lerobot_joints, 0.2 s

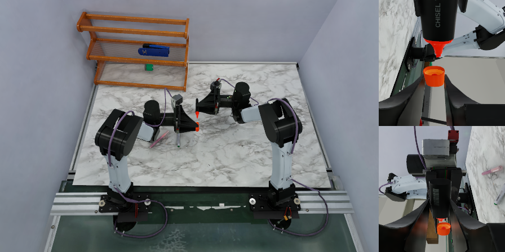R joints 19 124 64 60 -69 90, 366 2 150, 4 100 0, 0 0 -100, 25. L joints -22 110 40 69 69 -91, 273 17 146, 2 -100 -2, 4 -2 100, 24. Camera -171 52 941, 49 -1 -87, -1 -100 1
{"right_j1.pos": 18.8, "right_j2.pos": 123.8, "right_j3.pos": 64.1, "right_j4.pos": 59.6, "right_j5.pos": -69.1, "right_j6.pos": 89.9, "right_grip.pos": 30, "left_j1.pos": -21.7, "left_j2.pos": 109.9, "left_j3.pos": 40.3, "left_j4.pos": 69.3, "left_j5.pos": 68.8, "left_j6.pos": -91.2, "left_grip.pos": 28}

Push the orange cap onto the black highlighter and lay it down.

{"right_j1.pos": 19.3, "right_j2.pos": 123.6, "right_j3.pos": 64.8, "right_j4.pos": 59.9, "right_j5.pos": -69.4, "right_j6.pos": 90.2, "right_grip.pos": 0, "left_j1.pos": -21.3, "left_j2.pos": 109.6, "left_j3.pos": 41.6, "left_j4.pos": 71.1, "left_j5.pos": 69.3, "left_j6.pos": -91.7, "left_grip.pos": 0}
